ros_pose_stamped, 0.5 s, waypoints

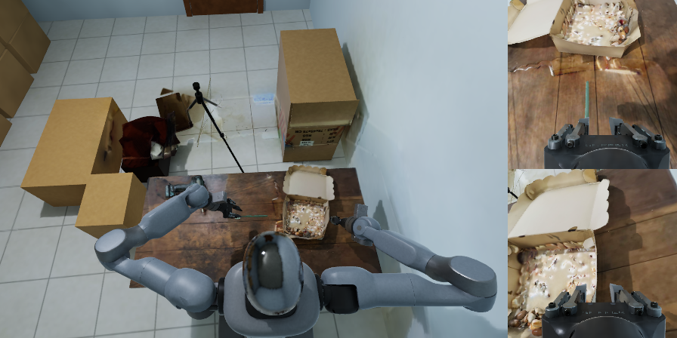R 353 -342 117, 44 16 -88, -17 -95 -25, 33. L 400 105 124, 3 -56 -83, -100 3 -5, 30. Camera -86 31 1419, 49 0 -87, -4 -100 -2
right_pose: {position: {x: 0.3531, y: -0.3419, z: 0.1169}, orientation: {x: -0.964, y: 0.115, z: -0.217, w: 0.106}}
right_gripper: {position: 0.0332}
left_pose: {position: {x: 0.4003, y: 0.1054, z: 0.1240}, orientation: {x: 0.660, y: -0.693, z: 0.220, w: 0.191}}
left_gripper: {position: 0.0297}

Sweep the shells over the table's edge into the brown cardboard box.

right_pose: {position: {x: 0.3507, y: -0.3413, z: 0.1207}, orientation: {x: -0.964, y: 0.113, z: -0.218, w: 0.107}}
right_gripper: {position: 0.0343}
left_pose: {position: {x: 0.4003, y: 0.1054, z: 0.1239}, orientation: {x: 0.660, y: -0.693, z: 0.220, w: 0.190}}
left_gripper: {position: 0.0299}
